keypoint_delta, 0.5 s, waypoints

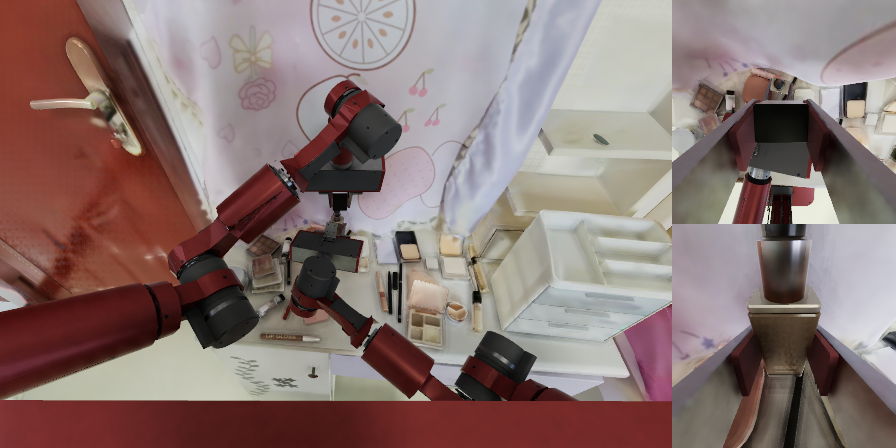R 5 648 537, 21 34 91, 98 -1 -22, 33. L 11 513 505, 0 97 26, 100 0 0, 33. Base. Head 0 50. Camera 708, 0 76 65, 100 0 0

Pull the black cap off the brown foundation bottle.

R497505506539499491475500505 L500500500467500500532500500 B500500500 E500500
